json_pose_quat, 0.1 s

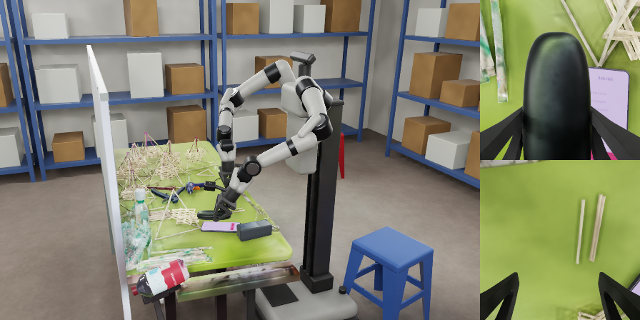R 381 85 94, -1 0 -100, 9 100 0, 72. L 506 305 93, 53 -18 -82, -32 -95 0, 53. Camera 918 1697 849, -32 -88 -34, -94 34 0
{"right": {"position": [0.381, 0.085, 0.094], "rotation": [0.003, -0.046, -0.999, -0.002], "gripper": 0.072}, "left": {"position": [0.506, 0.305, 0.093], "rotation": [0.050, 0.942, -0.156, 0.292], "gripper": 0.053}}

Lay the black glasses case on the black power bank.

{"right": {"gripper": 0.073}, "left": {"position": [0.450, 0.326, 0.092], "rotation": [0.033, 0.950, -0.112, 0.290], "gripper": 0.042}}
